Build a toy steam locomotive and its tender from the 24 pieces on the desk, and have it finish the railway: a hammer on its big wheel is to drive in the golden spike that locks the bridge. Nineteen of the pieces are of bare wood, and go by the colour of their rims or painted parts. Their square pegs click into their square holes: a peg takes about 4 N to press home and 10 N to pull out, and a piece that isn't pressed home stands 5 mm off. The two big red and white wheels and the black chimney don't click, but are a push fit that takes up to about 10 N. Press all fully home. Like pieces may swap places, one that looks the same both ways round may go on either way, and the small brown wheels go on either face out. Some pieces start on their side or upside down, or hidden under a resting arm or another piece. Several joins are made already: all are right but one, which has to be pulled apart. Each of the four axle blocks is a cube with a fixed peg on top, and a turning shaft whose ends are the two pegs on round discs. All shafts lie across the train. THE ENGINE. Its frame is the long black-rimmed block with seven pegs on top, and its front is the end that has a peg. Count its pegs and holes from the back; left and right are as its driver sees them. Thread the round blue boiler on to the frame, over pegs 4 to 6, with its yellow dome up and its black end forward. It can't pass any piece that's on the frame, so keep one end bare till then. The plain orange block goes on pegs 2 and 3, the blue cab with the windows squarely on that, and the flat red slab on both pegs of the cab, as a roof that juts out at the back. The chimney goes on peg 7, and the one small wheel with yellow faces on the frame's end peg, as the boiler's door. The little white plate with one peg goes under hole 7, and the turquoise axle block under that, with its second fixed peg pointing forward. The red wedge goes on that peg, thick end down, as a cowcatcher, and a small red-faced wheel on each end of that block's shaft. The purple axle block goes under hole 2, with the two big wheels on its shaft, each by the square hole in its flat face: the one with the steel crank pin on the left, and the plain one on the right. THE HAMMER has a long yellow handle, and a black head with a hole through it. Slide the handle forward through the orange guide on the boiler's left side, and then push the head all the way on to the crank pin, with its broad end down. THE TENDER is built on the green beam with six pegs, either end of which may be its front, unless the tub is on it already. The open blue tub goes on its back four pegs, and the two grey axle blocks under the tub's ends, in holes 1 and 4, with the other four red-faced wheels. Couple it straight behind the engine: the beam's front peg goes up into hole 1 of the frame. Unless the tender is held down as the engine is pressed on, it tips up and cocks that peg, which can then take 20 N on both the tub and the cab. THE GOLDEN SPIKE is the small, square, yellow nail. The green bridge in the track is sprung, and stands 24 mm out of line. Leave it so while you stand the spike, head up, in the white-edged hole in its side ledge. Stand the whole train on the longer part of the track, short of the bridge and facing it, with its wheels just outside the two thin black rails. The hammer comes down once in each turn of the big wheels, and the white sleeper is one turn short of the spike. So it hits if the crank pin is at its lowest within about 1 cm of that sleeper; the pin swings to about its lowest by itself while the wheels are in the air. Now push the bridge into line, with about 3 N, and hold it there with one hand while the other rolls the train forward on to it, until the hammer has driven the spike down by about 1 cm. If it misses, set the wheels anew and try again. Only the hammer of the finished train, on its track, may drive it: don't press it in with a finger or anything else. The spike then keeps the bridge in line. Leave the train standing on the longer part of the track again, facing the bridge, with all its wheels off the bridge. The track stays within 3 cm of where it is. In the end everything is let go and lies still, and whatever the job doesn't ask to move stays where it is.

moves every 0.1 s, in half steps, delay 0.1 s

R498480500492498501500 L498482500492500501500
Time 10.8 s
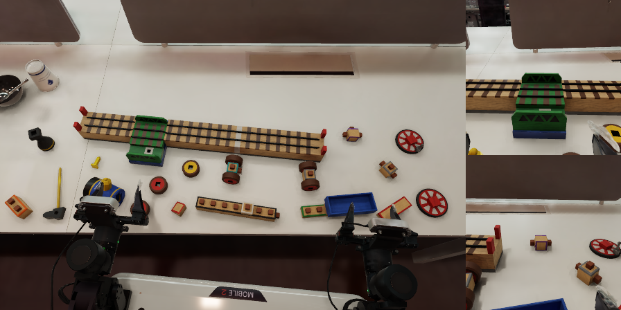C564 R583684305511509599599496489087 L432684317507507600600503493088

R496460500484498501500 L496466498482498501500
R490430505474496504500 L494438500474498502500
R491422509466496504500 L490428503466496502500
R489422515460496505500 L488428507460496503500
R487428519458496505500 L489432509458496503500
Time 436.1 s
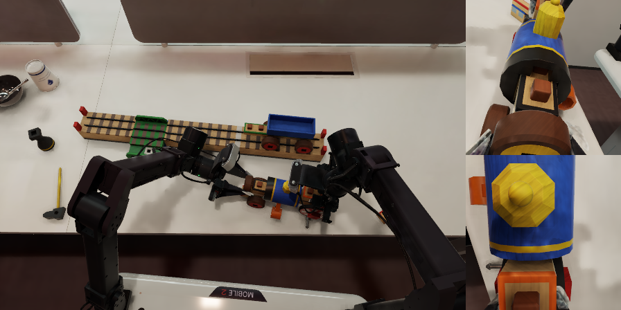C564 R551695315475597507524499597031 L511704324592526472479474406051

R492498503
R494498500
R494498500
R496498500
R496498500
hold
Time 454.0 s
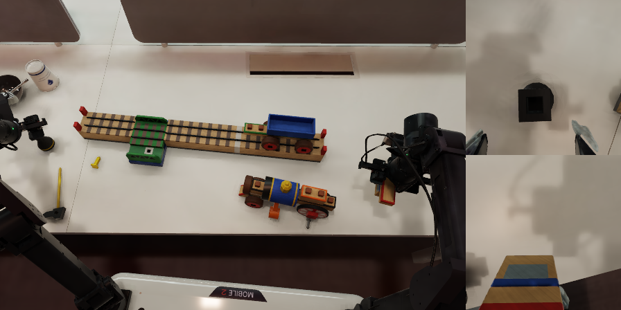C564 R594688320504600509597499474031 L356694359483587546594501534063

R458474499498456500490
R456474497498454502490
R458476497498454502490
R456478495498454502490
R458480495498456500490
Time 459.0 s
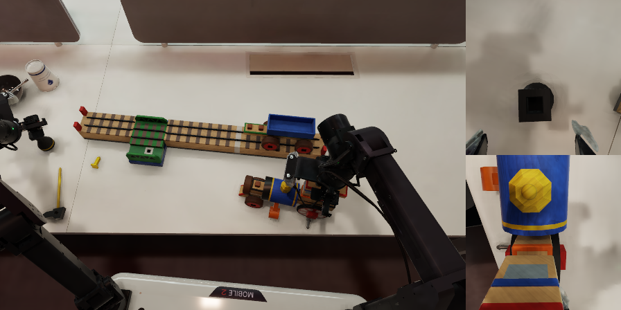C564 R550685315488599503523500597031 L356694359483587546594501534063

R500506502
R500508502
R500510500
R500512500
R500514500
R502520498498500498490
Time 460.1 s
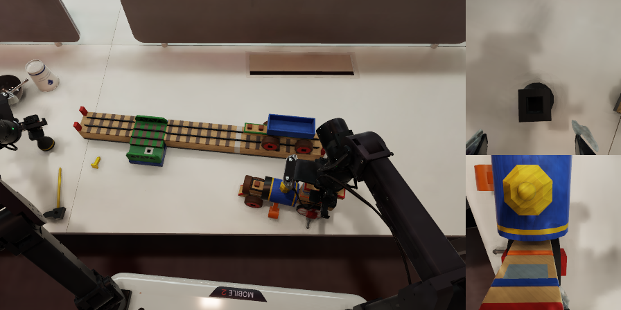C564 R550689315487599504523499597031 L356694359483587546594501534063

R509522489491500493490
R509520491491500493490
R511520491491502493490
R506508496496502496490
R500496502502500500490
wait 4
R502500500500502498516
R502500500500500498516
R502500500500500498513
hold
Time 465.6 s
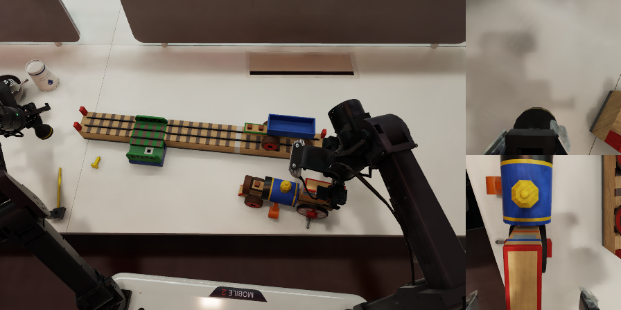C564 R550671317483598510521494598065 L361689368486586549592493539030

R468468522519490519500 L566452527514498477490
R477476518515492513500 L541468517509498485490
R477474518517492515500 L545466517511498485490
R471472520519492517500 L556464522513498481490
R466468525524490520500 L570458525514498477490
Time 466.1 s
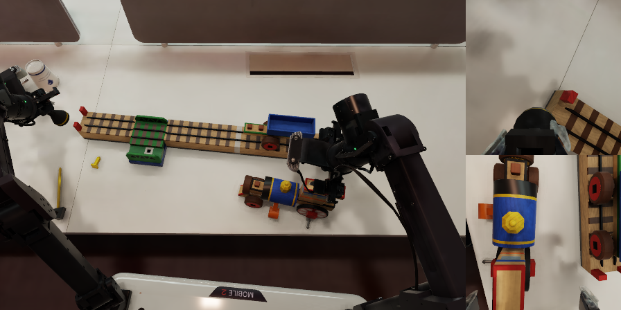C564 R545666321472594520517485597065 L374681373496583555589477540030

R475480516515492513500 L551470518509500483490
R475478516517490513500 L551472514509500481490
R471474516519490515500 L557470514509500479490
R463466521523488518500 L574462519510500473490
R473476516517490515500 L555472516509502481490
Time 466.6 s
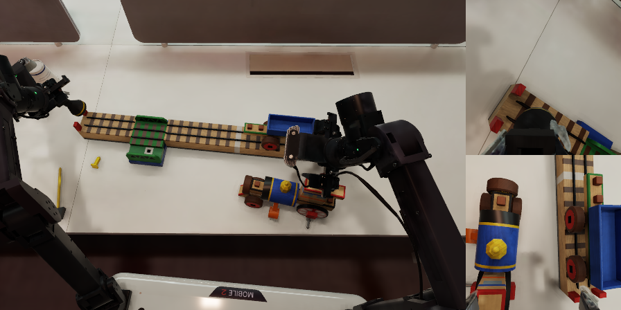C564 R539661325461587530513473595065 L387676376508580560583462540030

R475476514517490515500 L553474512507500479490
R473472514519488515500 L559470510506500477490
R467462516523486516500 L577466512506500471490
R475472512517490513500 L559474510505502480490
R475472510517490513500 L555478506503502480490
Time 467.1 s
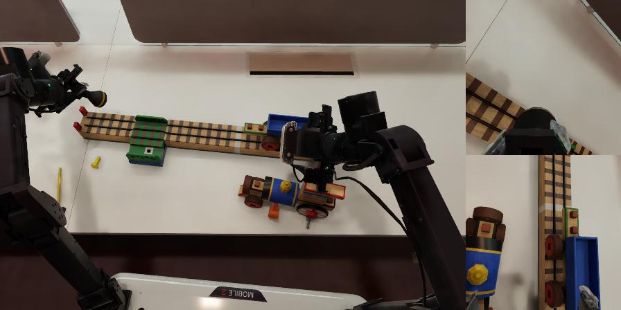C564 R534656328450579537509462592065 L402670379521576562576447539030

R473468510521488515500 L560476504502500476490
R467460510525486518500 L577470504504502470490
R465454509527484518500 L586466504502504468490
R467452508527484518500 L582468502500504468490
R468454506525484516500 L576470500500504470490
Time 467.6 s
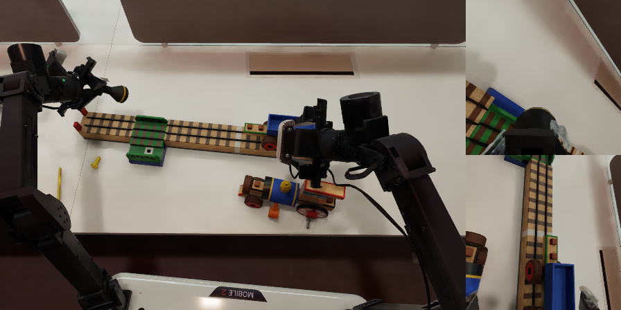C564 R527649330438566544506449586066 L419666379537571560563433540030

R470452504527484516500 L576468494498504470490
R470448500527484516500 L578470492498504468490
R472448498527484516500 L574472493496504470490
R474448496527484514500 L576472492494506470490
R475448494527484514500 L577470488494506468490
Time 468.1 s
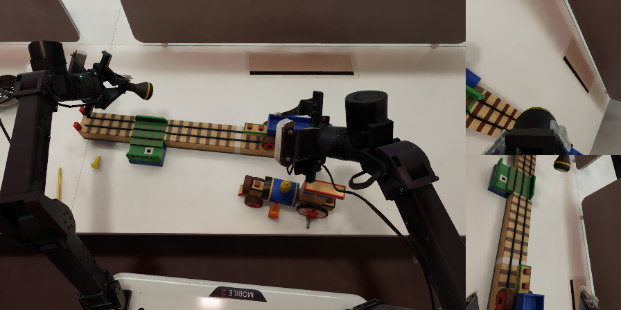C564 R521640330428551547503435576066 L436662377552565556548424544030

R477450494525484514500 L571470487494506470490
R481456493523486512500 L571470483492506471490
R485460493519488509500 L573472481490508471490
R487466493517492507500 L567474481490508473490
R492474495512494505500 L567472479490508473490
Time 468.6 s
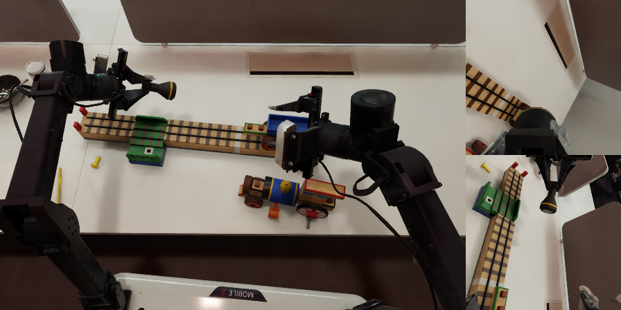C564 R518633329421540546502426567066 L450658373565558548534420549030

R496482496508496505500 L568470475488508471490
R498490498504498504500 L563472477488508475490
R498490498 L564472473486510475490
R498490500 L566472469484510473490
R500490500 L558472470486510475490
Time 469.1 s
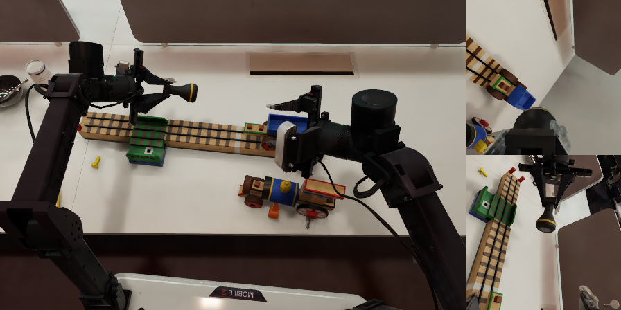C564 R517631329420538546502424565066 L465654367577551539523422558030

R500492498 L558470468484512475490
R500496498 L560470464482512475490
L554474466484512479490
L553470462482512479490
L555470458478514478490
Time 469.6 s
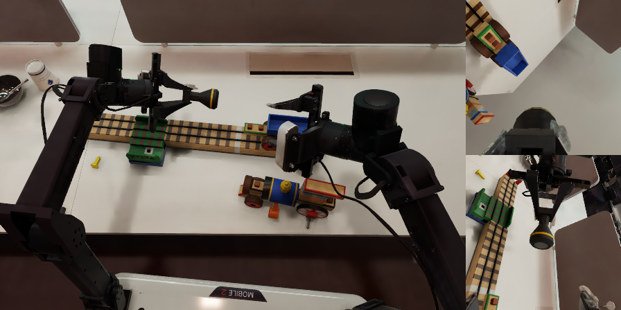C564 R517630328419536546502423564066 L478650359587543525515429569030

L547472462482512479490
L547470458480514479490
L547468454478514480490
L543470457481514481490
L535470461483514483490
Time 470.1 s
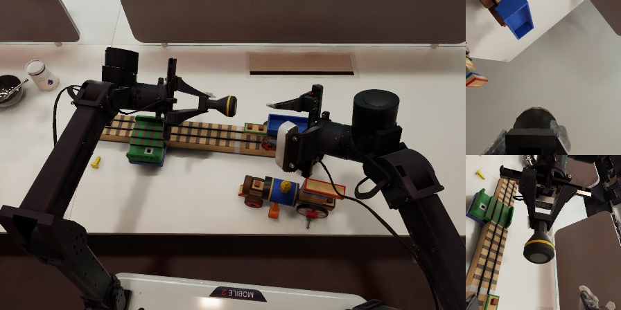C564 R517630328419536546502423564066 L488646351593535512513439578030

L528474468485512487490
L528474466487512487490
L524474468487510489490
L516478477491508491490
L513482483493508492490
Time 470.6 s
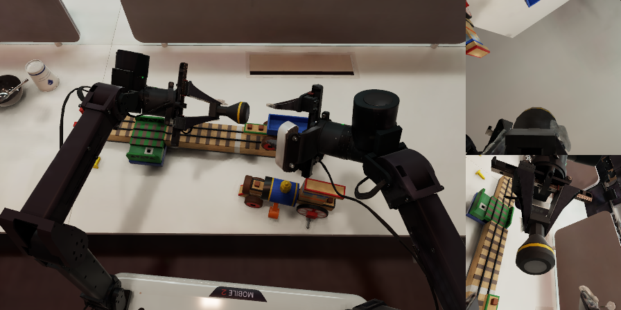C564 R517630328419536546502423564066 L494642344595530503514448584030

L511482483495508492490
L511482481495508492490
L511482481495508492490
L511482481493506492490
L511482481493506492490
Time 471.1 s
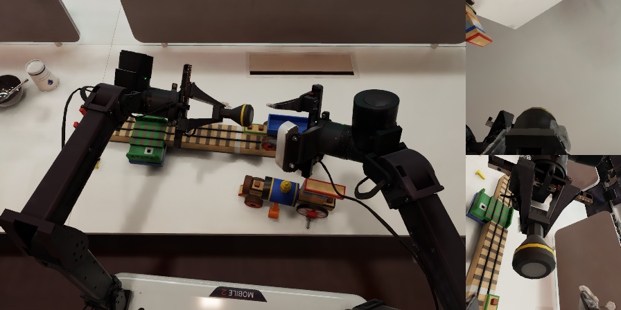C564 R517630328419536546502423564066 L496641341596528499515451586030

L507486487498506494490
L506488494500506494490
L504490496502504494490
L504488496502504494490
L504490496502504496490
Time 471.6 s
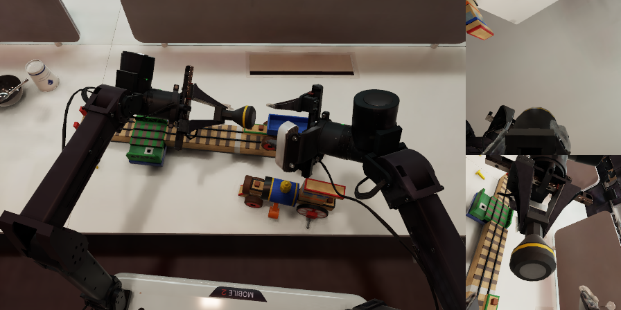C564 R517630328419536546502423564066 L497640340596526498515453587030

L502488494502504496490
L502492496
L500496498
hold
hold
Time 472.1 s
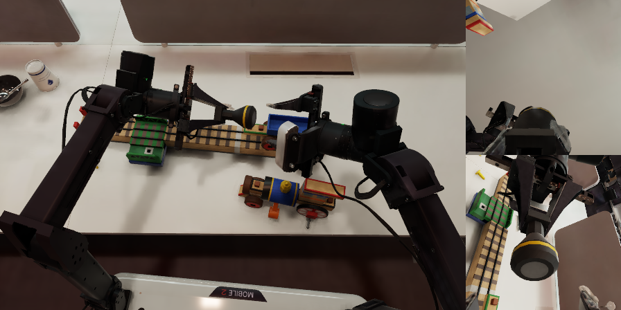C564 R517630328419536546502423564066 L497639339597525496515453587030

hold
R487506509
R475512518500498500500
R468518526
R470518528500500498500
R479506520
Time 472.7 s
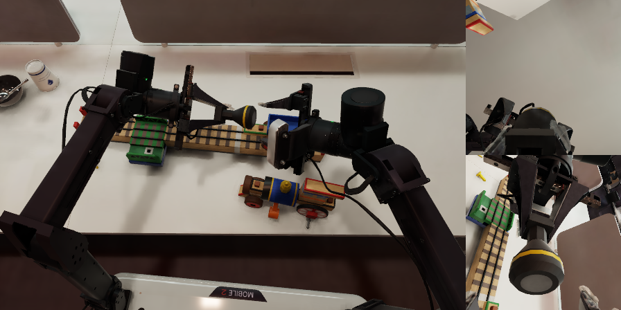C564 R513633331418537544501424565066 L497639339597525496515453587030

R483502515
R485504513
R485506513
R491504511
R491504511
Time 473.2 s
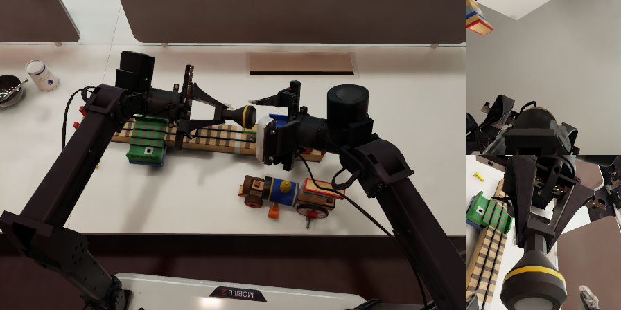C564 R509634333418536544501423564066 L497639339597525496515453587030

R489504511
R487504513
R487504513
R491500509
R496500506
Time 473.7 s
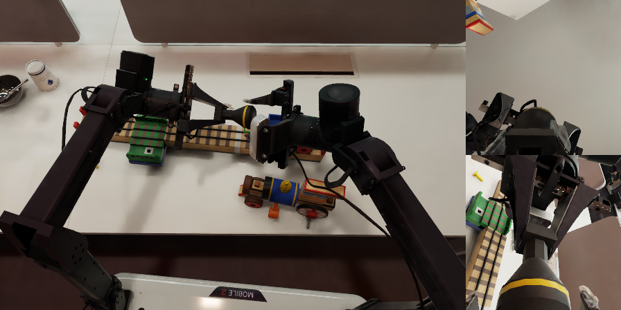C564 R506636335418537544501424564066 L497639339597525496515453587030

R498498504
R500498506
R500498504
R500498504
hold
R498502502500500500460
R498502502500500500460
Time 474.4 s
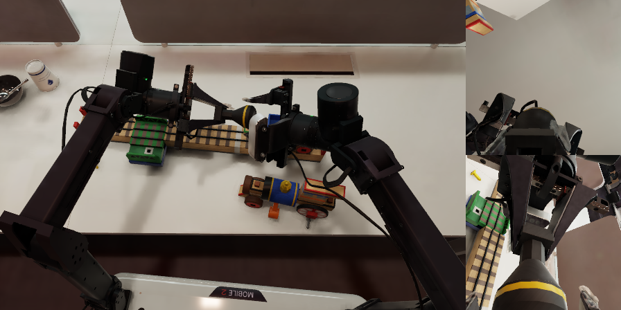C564 R506635335419537545501423564059 L497639339597525496515453587030

R500500500500500500460
R500500500500500500460
R500500500500500500460
R500500500500500500460
hold
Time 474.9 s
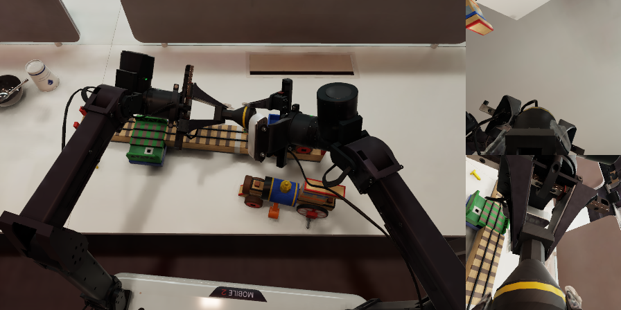C564 R506635336419536545501423564046 L497639339597525496515453587030

hold
hold
hold
L502500500500500500514
L502500500500500500513
L500500500500500500511
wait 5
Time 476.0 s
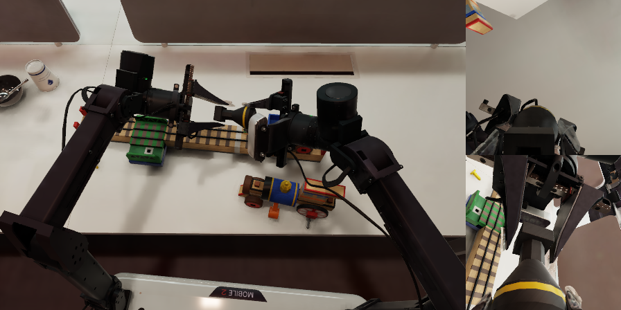C564 R506636336419537545501423564046 L497639339597524496515453587041

hold
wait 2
L478496502
L458492503
L440490502
L436496503502502500500
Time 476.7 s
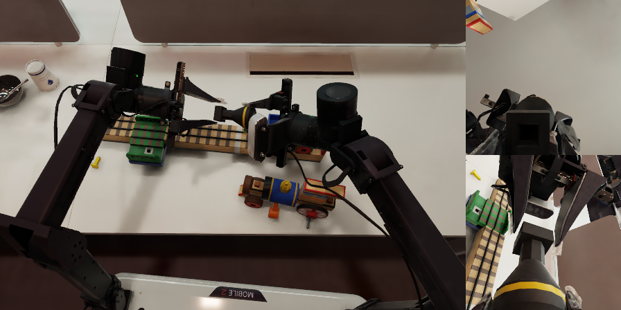C564 R506636336419537545501423564046 L492637340597525498514452587041

R498510500503498492490 L434510509512500503500
R496518502505498486490 L433520517522498504500
R496518504505498486490 L449520516522500502500
R498526504508496477490 L453528519527498506500
R496532504512494467490 L450536524533498508500
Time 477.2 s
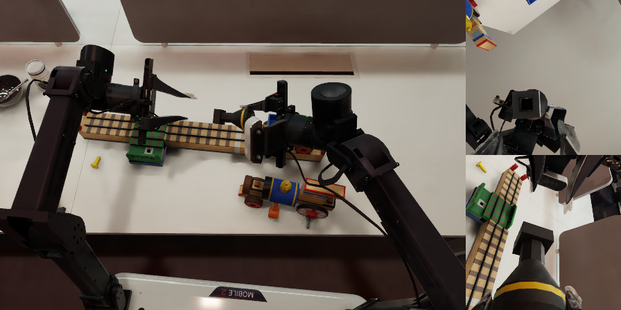C564 R505638336421541545494422562046 L477639344596528504514443581041

R498528502510494473490 L459530521527498506500
R500530500508492471490 L459536521529498510500
R500530500510490465490 L456548523533496514500
R500524500508492473490 L463538521525496512500
R504528496508490471490 L461536519529496514500
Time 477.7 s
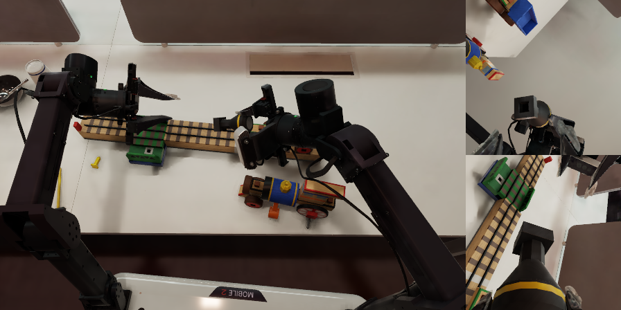C564 R504645336430556543471422555046 L465647349593533515516426566041

R504528496510488467490 L455540519535498515500
R502522496508490473490 L463534517527498514500
R506526494506488471490 L461538517529498516500
R507526491508486467490 L457544517533498518500
R505522492506488475490 L463536515525498516500
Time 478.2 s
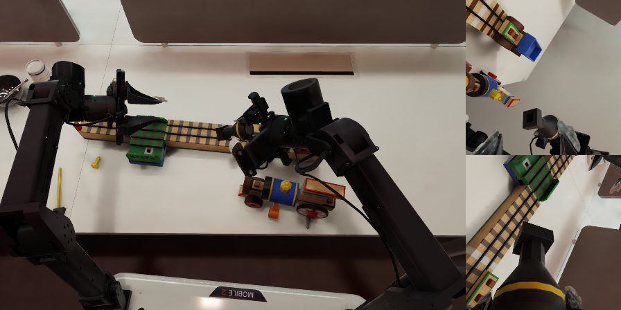C564 R505649335439568542450427547046 L456655352589538524522416549041

R507524489506486473490 L461538515527498518500
R509524491508482467490 L457546513532500522500
R507520491504486474490 L463538513525498518500
R511522487502484472490 L461538511526498520500
R513522485504482468490 L455542509532500522500
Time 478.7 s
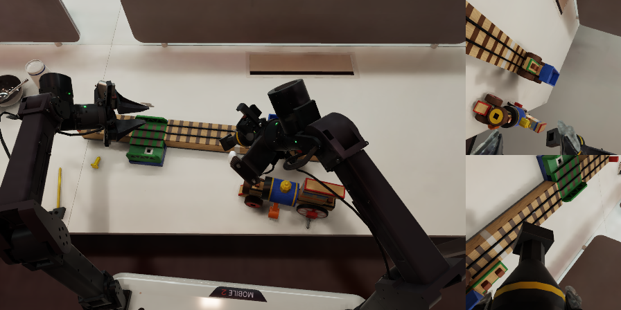C564 R506653334448576539434435539046 L448663355584543533532412535041

R509520487504486476490 L463534509523500518500
R511522487502484474490 L459538509526500522500
R515522487504478468490 L454546505530500526500
R513520487502482474490 L462538505522498520500
R515522483502482474490 L460536505524498522500
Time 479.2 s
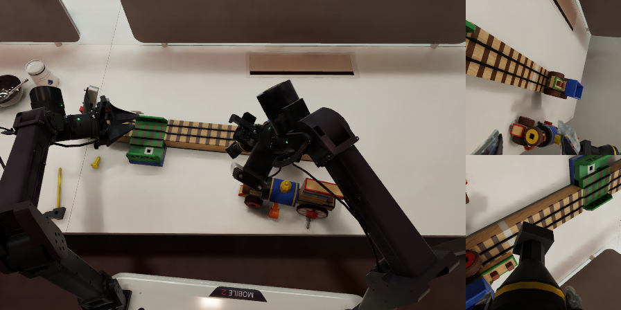C564 R508656331459584535418449527046 L438672355577548542545412519041

R517522483502478470490 L454542501530500528500
R519526481501472464490 L438554501533498534500
R522528478501470462490 L436556501533500538500
R524528478501470460490 L440552496533500540500
R523528480499470462490 L439552492531500540500
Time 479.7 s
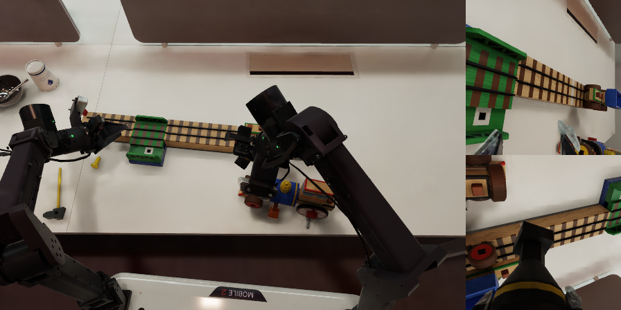C564 R511660328473591531406469510046 L427683355565553554562422502041

R523532482499470462490 L439550488529500540500
R525534482497468462490 L439550486527500542500
R521542484498470466490 L441548484525500544500
R519552489498474470490 L441548482525502544500
R512558493499484480490 L440546476523502544500
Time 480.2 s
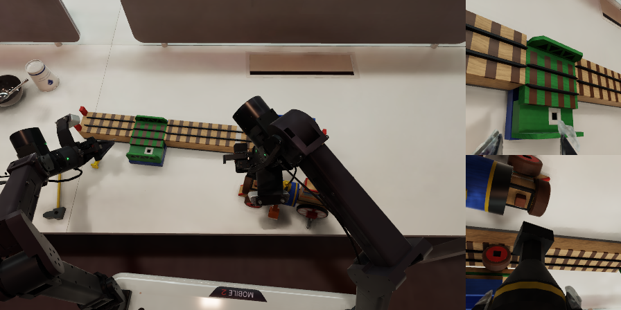C564 R514668324490596526401493488046 L414695350549558565582444489041

R508552499501492490490 L440546474521502547500
R506528500 L444544470519502547500
R506508502 L450540472515502545500
R506498500 L464526481510500533500
R508498497 L471520484508502527500
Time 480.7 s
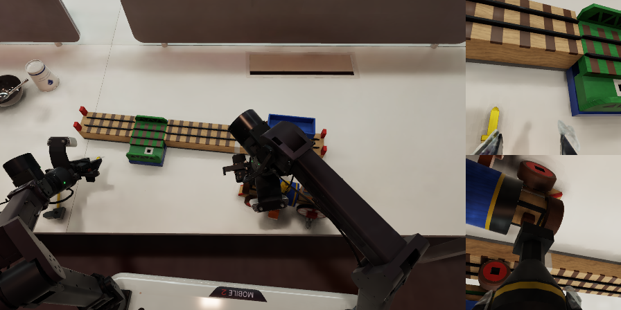C564 R515676324493597525401497483046 L402705343530561573595473483041

R510498495 L473518482508502525500
R510498495 L472522480506500524500
R508500495 L479518483503500520500
R504502498 L483512489503502516500
L487510491503502514500
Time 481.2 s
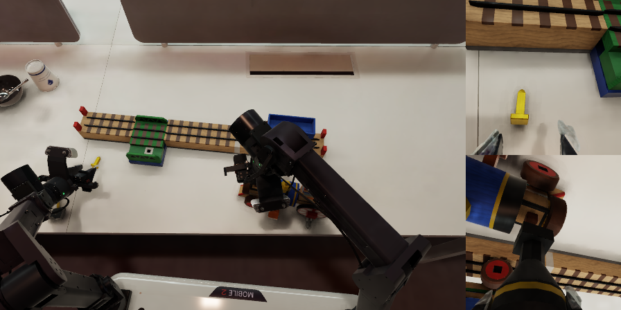C564 R515676324494596526401499483046 L397708339522562576598489481041

L487510491501500512500
L487512489501500512500
L487512489501500512500
L487512489501500512500
L492508495501500510500
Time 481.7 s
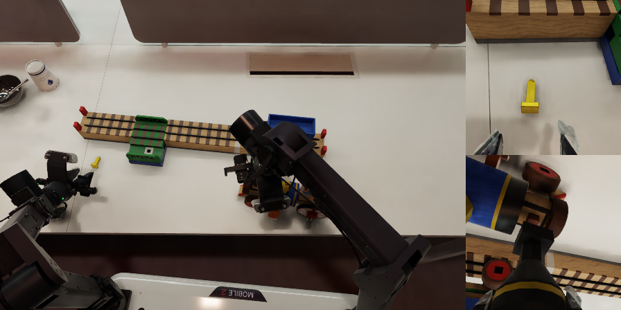C564 R516676324495597525402499483046 L394710337518562576598496481041

L494506496500500506500
L496504498
L498504498
L498504500
L498504498
L498504498
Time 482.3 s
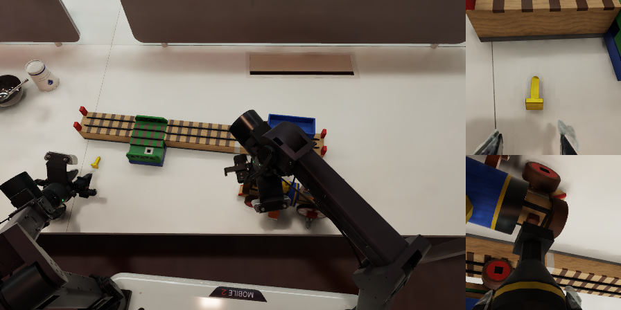C564 R516676324495597525402499483046 L394711336516562576598499481041

hold
hold
hold
R502506500
R502512500
R502514502
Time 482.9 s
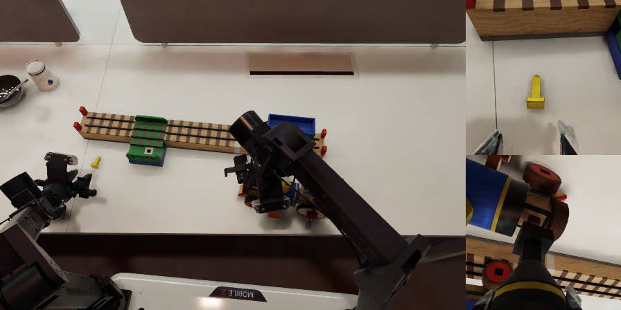C564 R516677323495597525402500483046 L393711336516563576598499481041

R500510504
R500508504
R500506504
hold
R500498504
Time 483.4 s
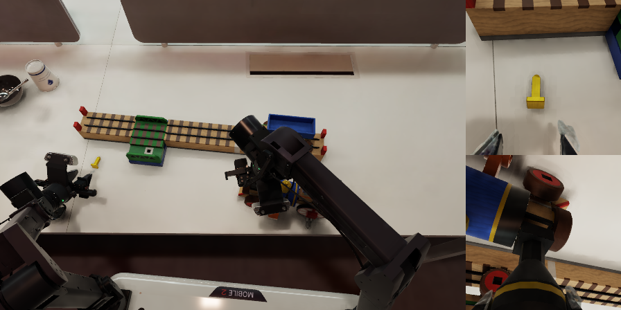C564 R516680323495597524402500482046 L393711336516563576598499481041

R500496504
R500496502
R500496502
R500496502
R500496502
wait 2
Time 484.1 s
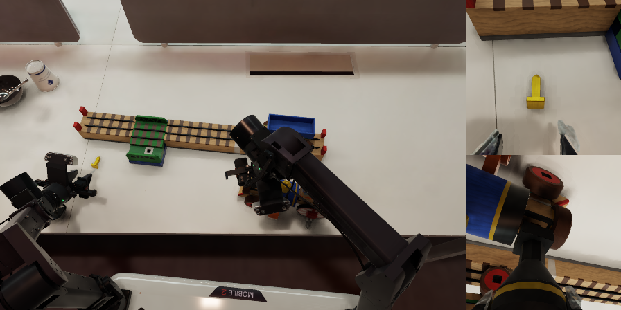C564 R516680323495597525402499483046 L393711336516563576598499481041

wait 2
R500502500
R500504500
R500508500
R500512500
R500514500
R500514500
R502528496494500496490
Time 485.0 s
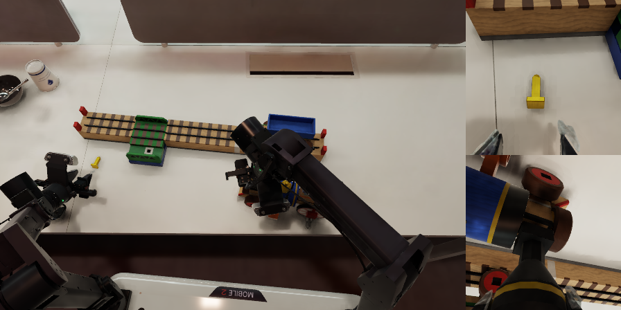C564 R516681323494597525402499483046 L393711336516563576598499481041

R503540490489498493490
R507544483485498491490
R511548479483498489490
R511542479483498489490
R512542477483498489490
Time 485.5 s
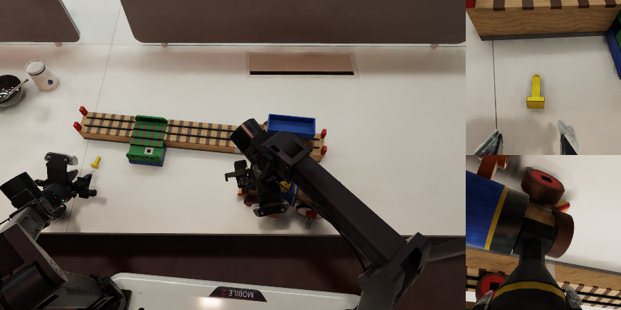C564 R516683323494597525402499482046 L393711336516563576598499481041

R513540479483498489490
R511540479483498489490
R505518492494500494490
R500494504502500500490
R500498504
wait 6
R504514494496500496490
R505526488492500495490
R509534483487500493490
R511540479485500491490
R510540477485500491490
R510540477483500491490
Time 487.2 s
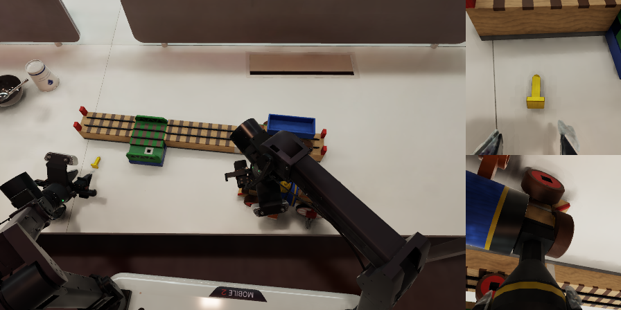C564 R516683323494597525402499482046 L393711336516563576598499481041

R511540479483500491490
R511540479483500491490
R503516492494500496490
R498492504504500502490
R498496504
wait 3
R500502500500500500515
R500502500500500500515
R500502500500500500513
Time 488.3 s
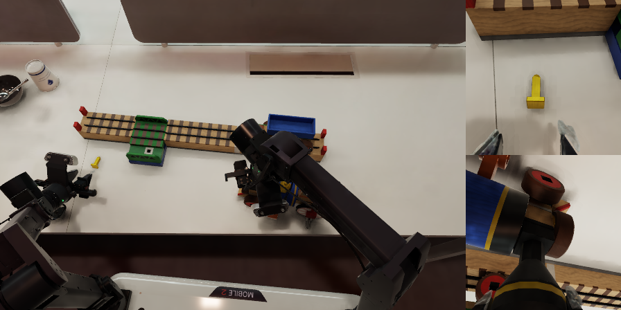C564 R516683324495597525402499482052 L393711336516563576598499481041

hold
hold
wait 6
L503512518
L506524532
L506520530
